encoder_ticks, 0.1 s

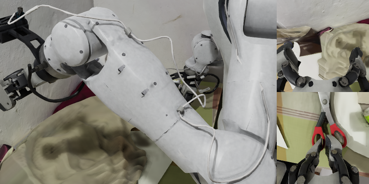R joints -116 -81 73 -131 -95 3 80, 204 -153 21, 25 8 -96, 29 -96 0, 6. L joints 81 -50 -110 -124 36 -4 -75, 456 350 327, 77 -21 -61, -26 -96 -1, 120. Camera 29 880 670, 27 -83 -49, -95 -31 0
725,1127,2874,560,972,2085,2963,6,2973,1474,798,635,2461,2002,1194,120

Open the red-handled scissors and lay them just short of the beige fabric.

725,1117,2881,571,969,2078,2953,0,2973,1474,798,635,2461,2002,1194,120
